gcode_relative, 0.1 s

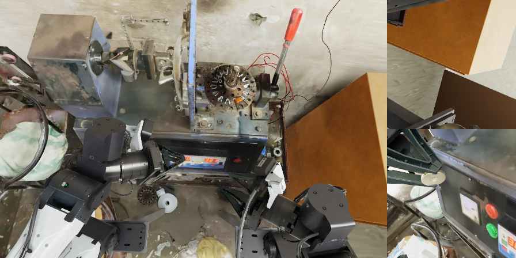R 147 -78 195, 45 82 -37, 70 -57 -42, 40. L 196 41 164, 22 -80 -56, 28 -50 82, 19. Camera 117 -1 710, 28 1 -96, 5 -100 0

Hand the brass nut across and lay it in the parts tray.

T1 G91 G1 X1.0 Y2.6 Z0.8 A0.3 B0.1 C0.4 S39.4
T2 G91 G1 X0.7 Y-4.8 Z1.2 A-1.2 B0.9 C-0.1 S14.1
